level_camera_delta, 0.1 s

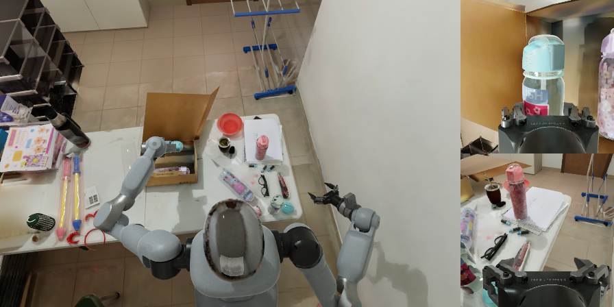R 422 1209 419, -39 61 69, 87 1 49, 102. L -400 1239 676, -15 85 50, 2 51 -86, 64. Camera 1404, -1 89 45, 100 1 0

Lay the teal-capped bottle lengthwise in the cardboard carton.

L515522510487495501459
